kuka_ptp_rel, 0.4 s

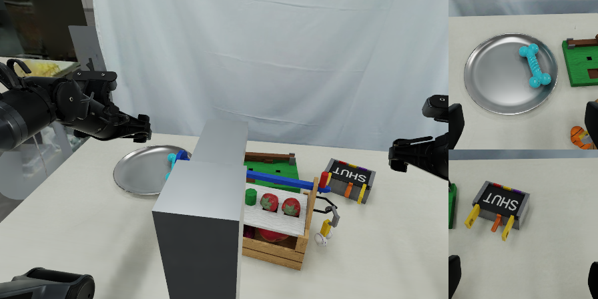R joints -31 57 -46 1 36 -1, 289 -296 266, 74 -4 -67, -6 -100 0, 99. L joints -2 57 -49 0 40 0, 288 293 264, 74 4 -67, 5 -100 0, 99. Camera -176 -22 566, 81 17 -56, 20 -98 0

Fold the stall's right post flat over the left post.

END
